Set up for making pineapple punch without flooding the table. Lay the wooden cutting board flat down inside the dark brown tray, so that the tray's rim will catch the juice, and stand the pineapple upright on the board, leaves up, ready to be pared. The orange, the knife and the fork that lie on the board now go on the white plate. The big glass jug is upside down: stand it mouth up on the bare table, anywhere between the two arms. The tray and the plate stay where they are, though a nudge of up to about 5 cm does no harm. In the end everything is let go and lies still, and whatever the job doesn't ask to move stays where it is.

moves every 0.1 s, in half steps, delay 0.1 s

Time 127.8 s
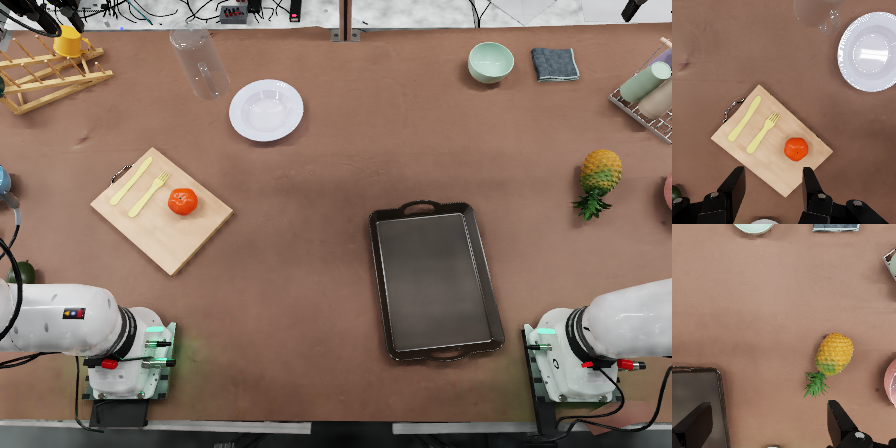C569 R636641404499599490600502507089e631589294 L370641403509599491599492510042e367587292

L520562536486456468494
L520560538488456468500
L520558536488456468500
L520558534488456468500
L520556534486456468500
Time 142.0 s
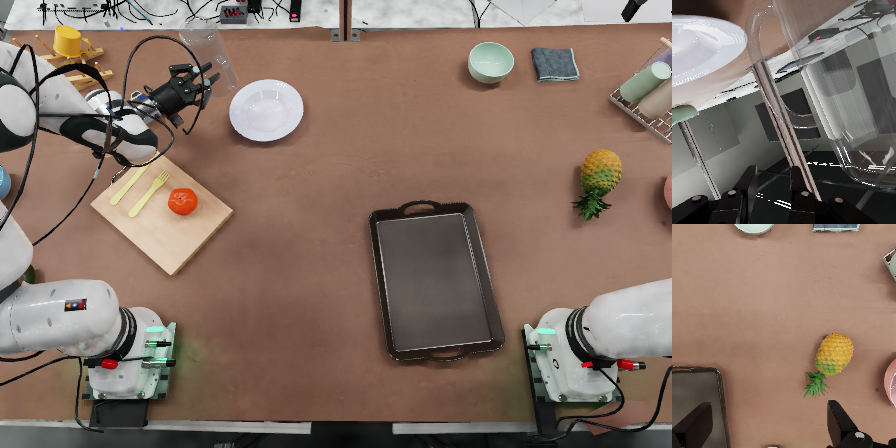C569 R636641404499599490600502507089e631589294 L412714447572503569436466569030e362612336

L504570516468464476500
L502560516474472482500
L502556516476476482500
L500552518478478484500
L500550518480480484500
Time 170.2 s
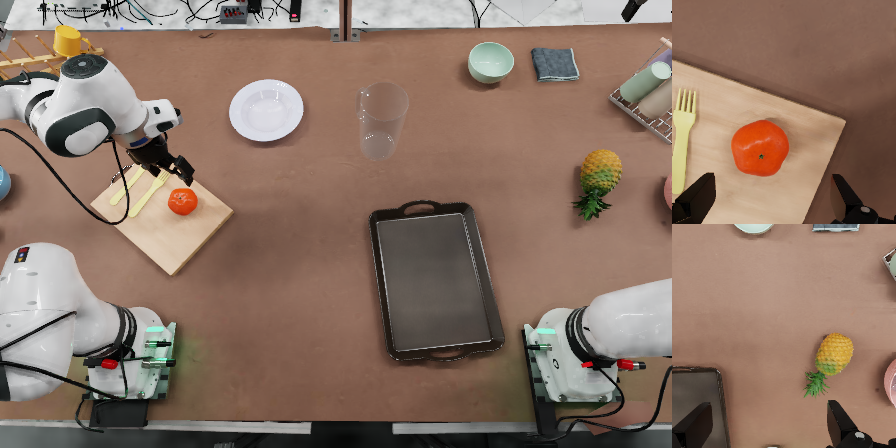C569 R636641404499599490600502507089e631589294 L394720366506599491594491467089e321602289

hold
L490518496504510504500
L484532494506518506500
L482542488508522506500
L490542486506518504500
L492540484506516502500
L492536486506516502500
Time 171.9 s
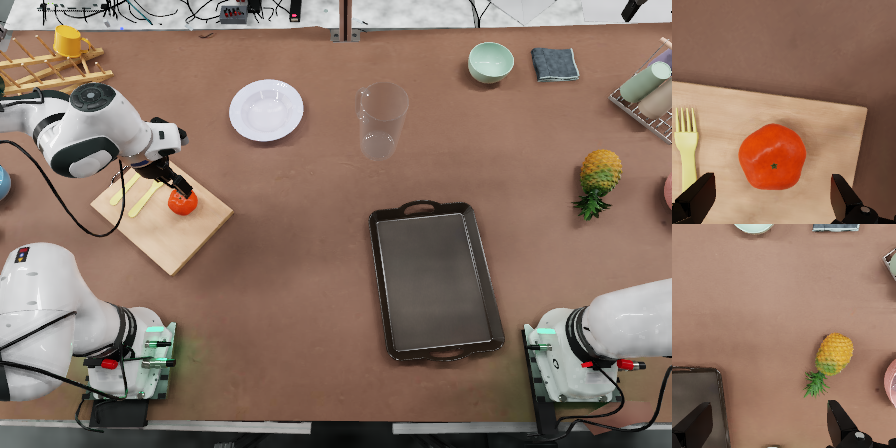C569 R636641404499599490600502507089e631589294 L390730365502600499585498448089e320603290

L490514492
L490512494
L490510496
L492506500
L496500502
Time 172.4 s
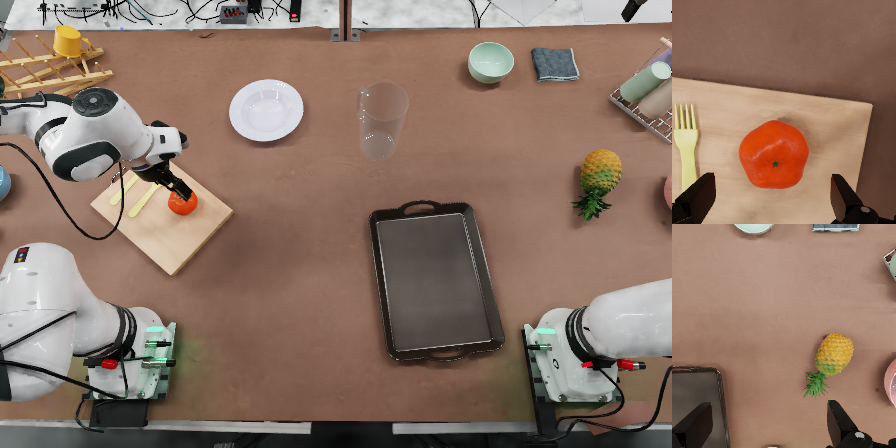C569 R636641404499599490600502507089e631589294 L389731364500600499585500448089e322601289

hold
L502496502
L504494500
L504496500
L504496500
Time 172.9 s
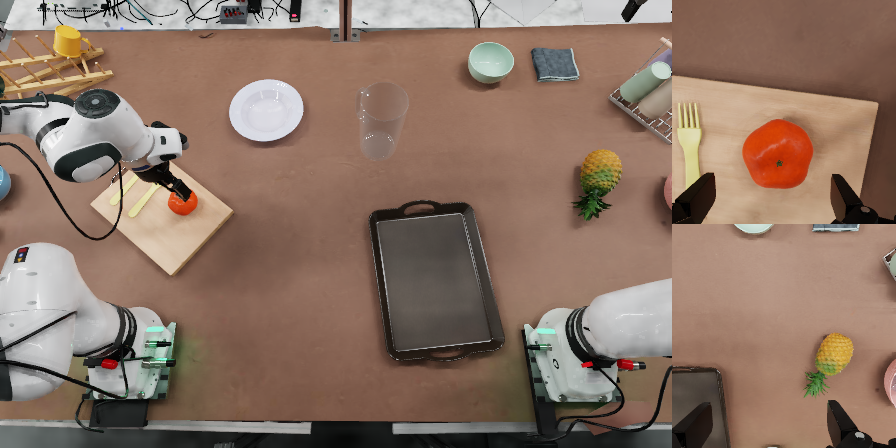C569 R636641404499599490600502507089e631589294 L389732364499600500585501448089e323600290

L504496500
L502498500
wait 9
L502522498
L500546496
L500566496
L498574496500502500500
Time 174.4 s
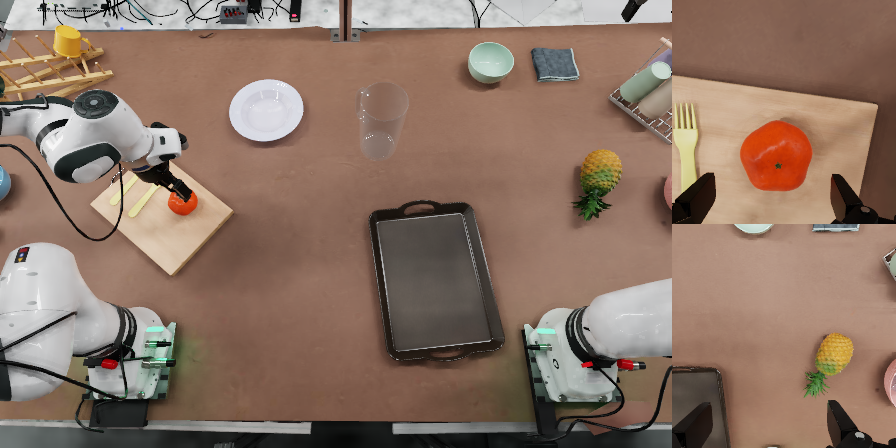C569 R636641404499599490600502507089e631589294 L389734364501600499586498449089e323601291

L494568498502504504500e550484558
L490556502504504508500
L488546506506502512500
L488536510506502512500
L486530512506500512500
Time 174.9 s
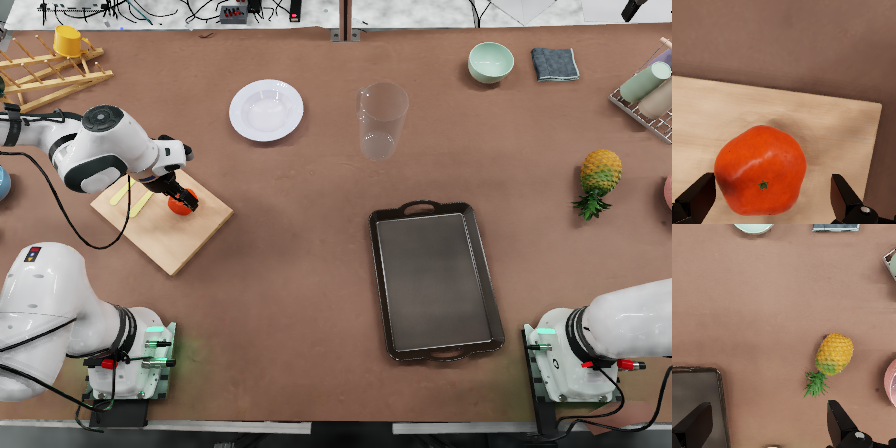C569 R636641404499599490600502507089e631589294 L390744362506600496585493448089e325602299

L484524516508500512500
L484524514508500512500
L484524514508502512500
L486522512508502510500
L486514514508502510500
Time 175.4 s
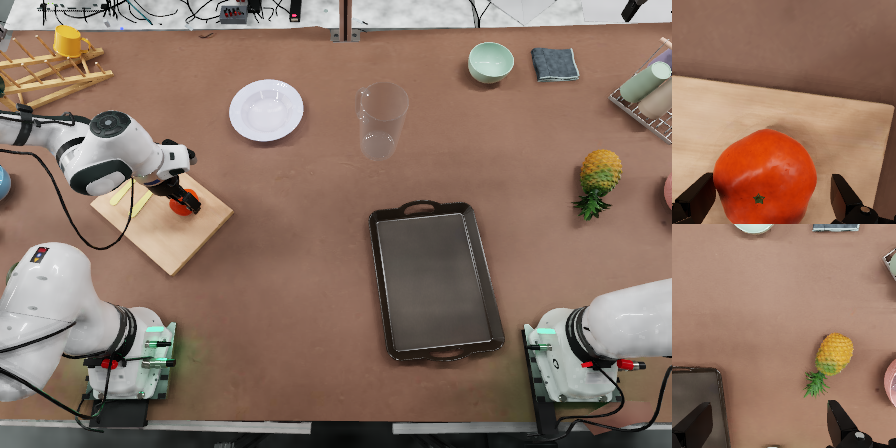C569 R636641404499599490600502507089e631589294 L390749362505600496585494448089e327602304

L486506514508500510500
L484502514508500510460
L484502512508500510460e530484504
L484502512508500510460
L484502508506502510460
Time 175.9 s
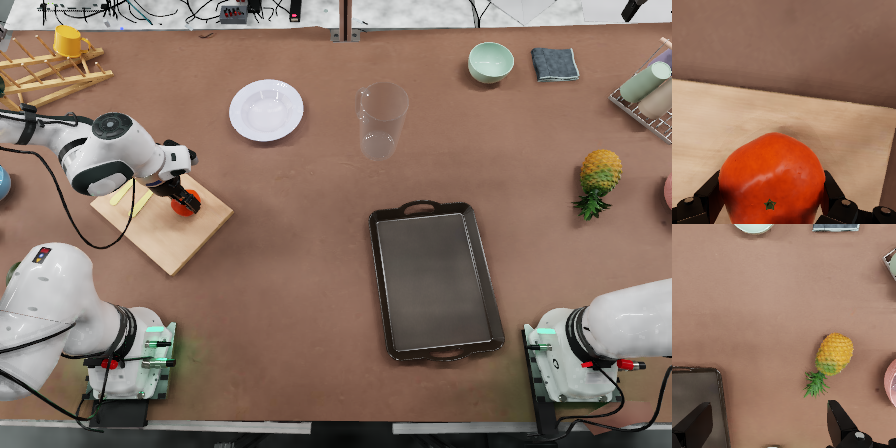C569 R636641404499599490600502507089e631589294 L391749363505600498585494448070e327603305

L482506502504502510460
L482506502502502510460
L482506502502500510460
L482506502502500510490
L482506502502500510490
L482506502502500510490
L482506502502500510490
L482506502502500510490
L482506502502500510490
L482506502502500510490
L482506502502500510490
L482506502502500510490
L482506502502500510490
L482506502502500510490
L482506502502500510490
L482474502502502510490
L482444502502502510490
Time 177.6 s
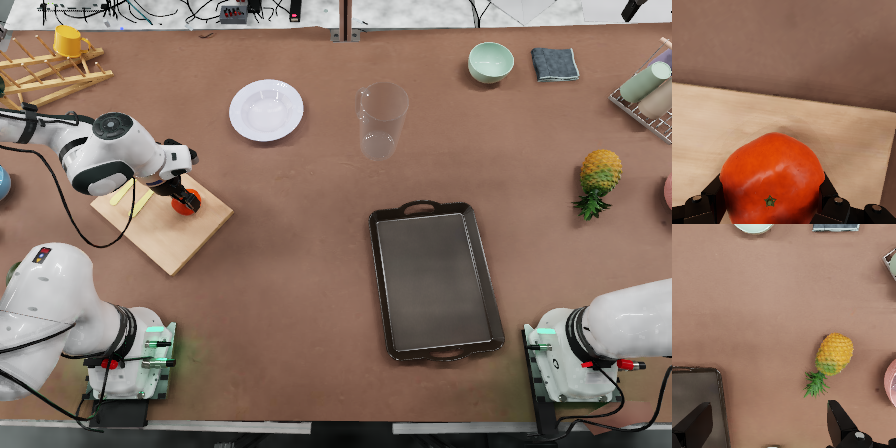C569 R636641404499599490600502507089e631589294 L391749363505600498585495448066e328602305

L500422530502508510490
L520418552500514508490
L536446566498518506490
L551468576498520504490
L557484578496522504490
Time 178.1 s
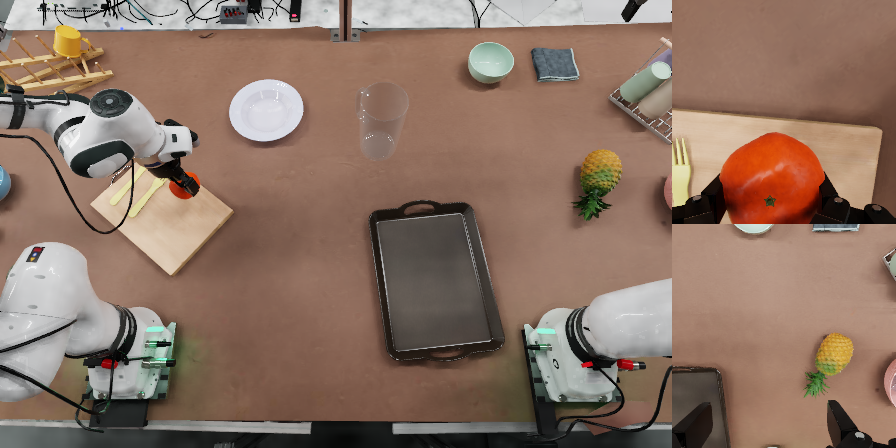C569 R636641404499599490600502507089e631589294 L394737372502600502582500443066e329600302

L544496556494516502490
L542500556494516502490
L542500560494516500490
L548500570492518500490
L540500554492514498490
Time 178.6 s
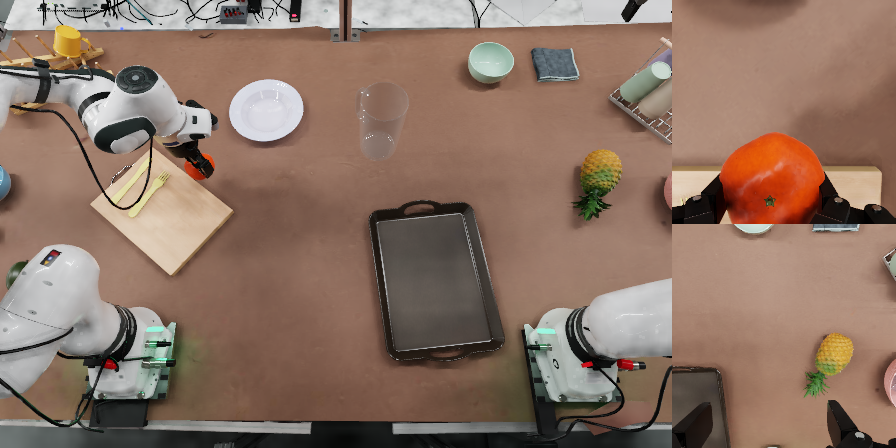C569 R636641404499599490600502507089e631589294 L403736385499600503576503435066e335602313

L548502554490516498490
L552504556490516496490
L556506566490518496490
L546508552490514496490
L548508556492516498490e516546564
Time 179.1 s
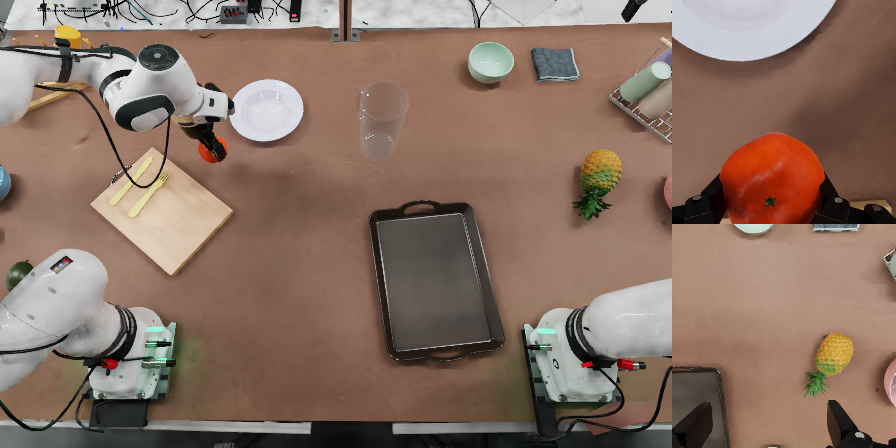C569 R636641404499599490600502507089e631589294 L411735397499600503569503428066e338608323

L550508560492518498490e520550564
L554508572492520498490
L544506556492514498490
L546508558492514498490
L548510562492516498490
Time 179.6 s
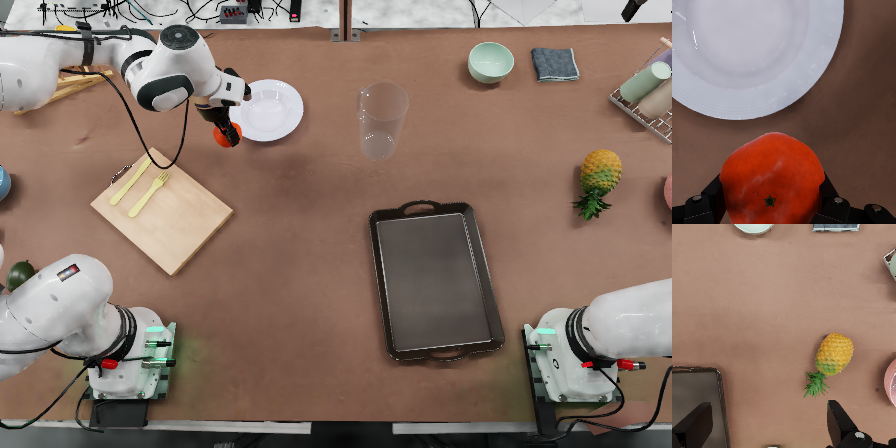C569 R636641404499599490600502507089e631589294 L419735408500600503562503422066e343614333

L552510572492520500490
L542510558492516500490
L546510562492516500490
L548510566492516500490
L553510576494518500490
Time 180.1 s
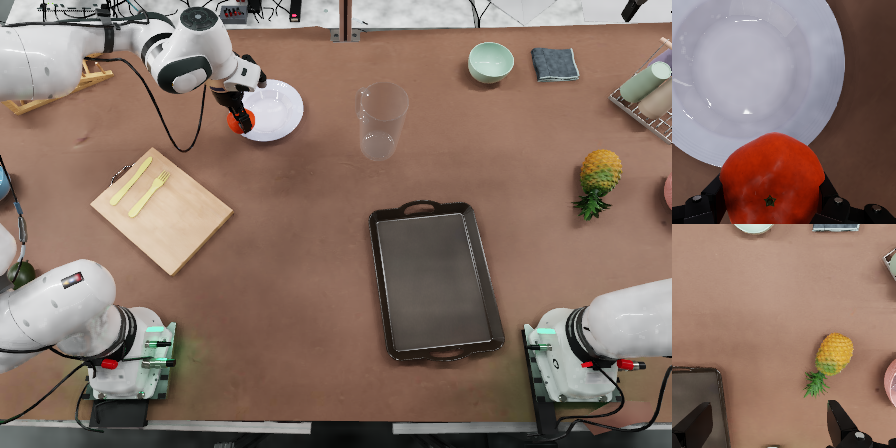C569 R636641404499599490600502507089e631589294 L428735419500600502554502416066e349622341

L542510562494516500490
L544514564494516500490
L544518568494518500490
L549518578494518500490
L536518562494514500490e560560536
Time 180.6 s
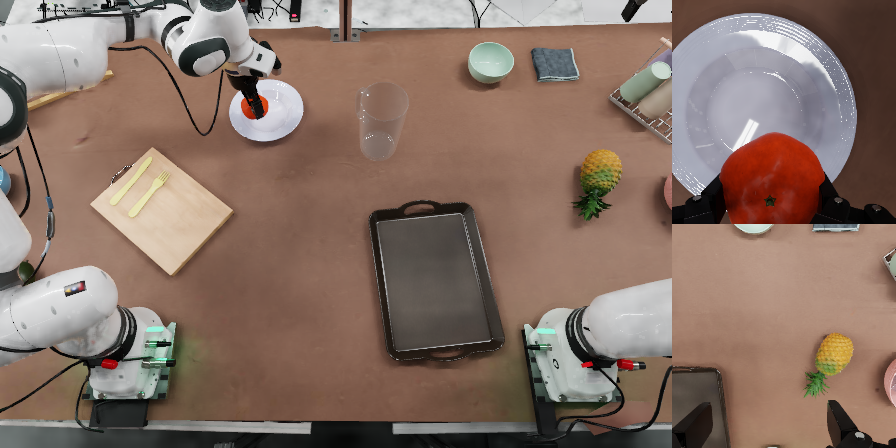C569 R636641404499599490600502507089e631589294 L436735431501600502546501411066e357630348

L532536554494512500490e560564534
L526550544494510502490
L524554538494510500490
L518544526492508500490
L510544516494506500490
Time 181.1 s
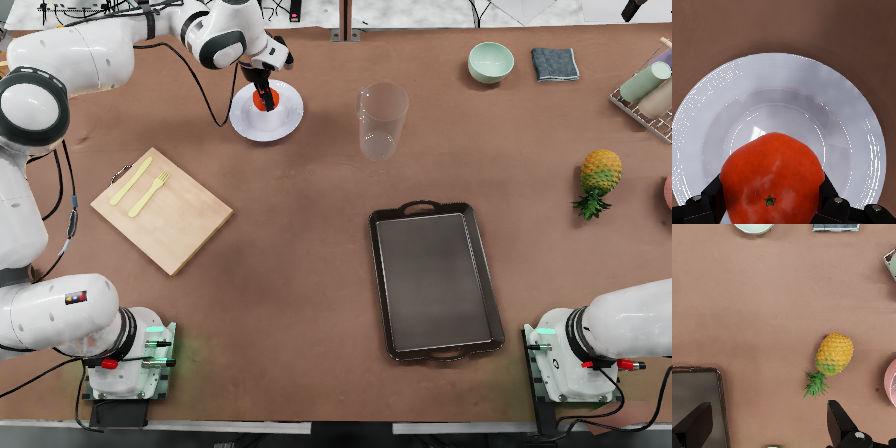C569 R636641404499599490600502507089e631589294 L443741440500600502540502408066e366638353

L502540510494504500490
L496538508
L496534508
L496530508
L498524508
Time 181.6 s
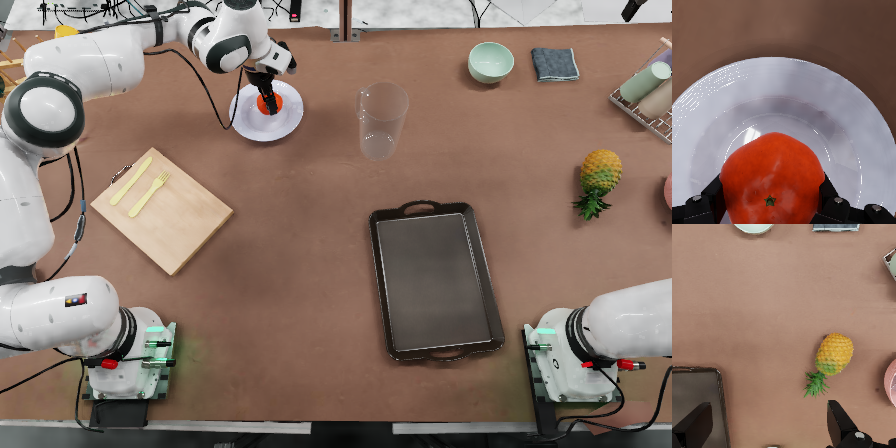C569 R636641404499599490600502507089e631589294 L444747441501600500539499408066e368643355

L500522508
L500524510
L500526510
L500526510
L502522510
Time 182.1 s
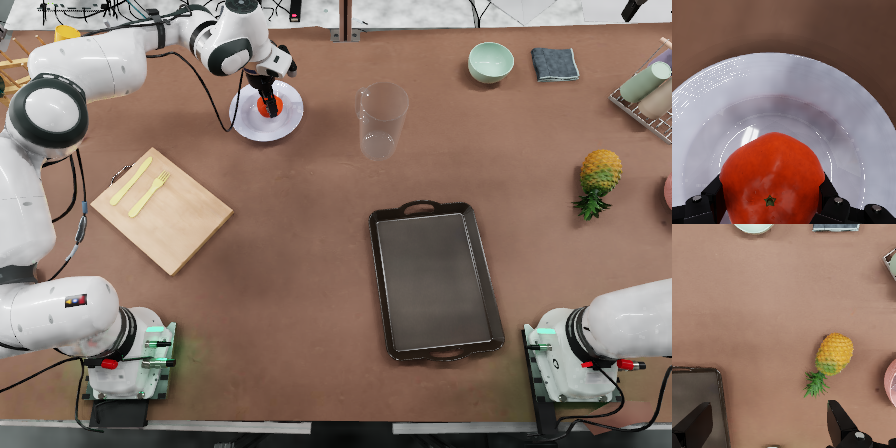C569 R636641404499599490600502507089e631589294 L443749441501600499539499408066e368645355

L502516510
L500512512
L500510512
L500510512
L500510508
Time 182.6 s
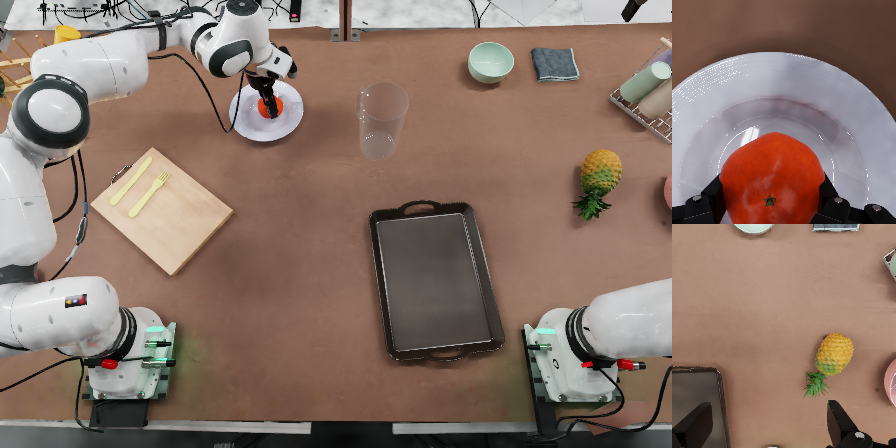C569 R636641404499599490600502507089e631589294 L443750441501600499539499408066e369646355

L502508506
L500504502
L500500502
hold
L498496500
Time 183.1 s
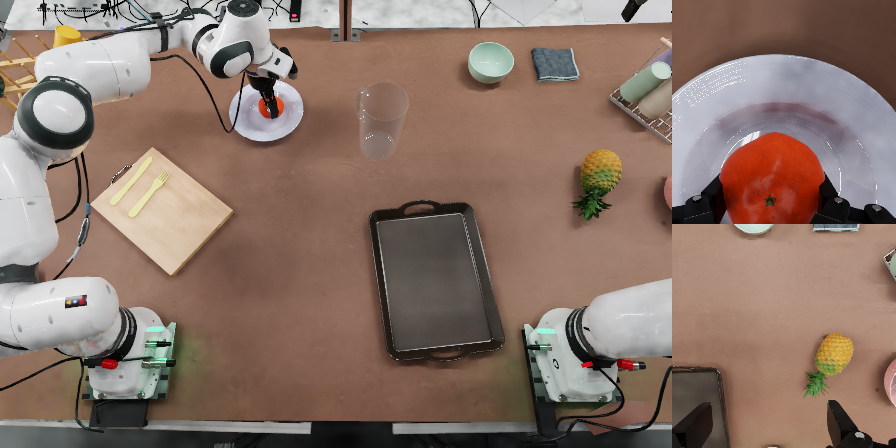C569 R636641404499599490600502507089e631589294 L444752442501600499538499407066e369648356

hold
L500498496
L500498496
L498498496
L498498496
L498498498
L498498498
L498498498
L498498498
L498498498
L498498498
L498498498
L498498498
L498498498
L498498498500498502524
L498498498500498502524
L498498498500498502524
